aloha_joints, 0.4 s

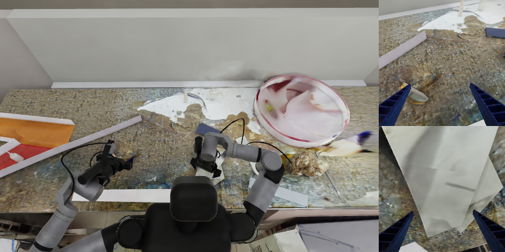R joints -101 -59 71 -111 -106 88 14, 308 -100 47, 0 0 -100, -45 -89 0, 103. L joints 67 78 101 -140 108 51 74, 338 312 221, 77 -23 -59, -28 -96 0, 103. Camera -107 -7 1160, 55 -1 -84, -1 -100 0
[1.170, 1.366, 1.757, -2.450, 1.888, 0.887, 1.284, 1.00, -1.760, -1.034, 1.237, -1.939, -1.846, 1.533, 0.241, 1.00]

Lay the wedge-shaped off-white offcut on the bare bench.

[1.170, 1.366, 1.757, -2.450, 1.888, 0.887, 1.284, 1.00, -1.725, -1.029, 1.261, -1.903, -1.810, 1.513, 0.196, 1.00]
